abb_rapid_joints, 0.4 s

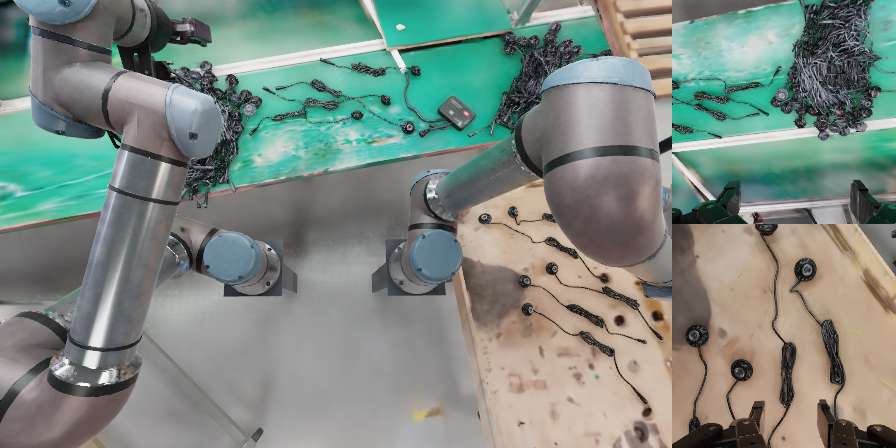R joints -7 -77 116 -128 -89 23, 71 -738 74, 1 0 -100, 87 -50 1, 46. L joints 71 -127 111 -104 -81 -16, 373 287 443, 53 -1 -85, -1 100 -2, 88. Camera -108 0 986, 23 -1 -97, -1 -100 0
T_ROB_R: MoveAbsJ [-7.5,-77.5,116.3,-128.2,-89.4,23.4], vmax, fine, tool0;
T_ROB_R: g_MoveTo 45.8;
T_ROB_L: MoveAbsJ [71.4,-127.5,111.1,-103.6,-81.2,-16.3], vmax, fine, tool0;
T_ROB_L: g_MoveTo 87.6;

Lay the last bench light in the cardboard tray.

T_ROB_R: MoveAbsJ [-7.5,-77.8,116.0,-127.7,-89.4,23.4], vmax, fine, tool0;
T_ROB_R: g_MoveTo 46.0;
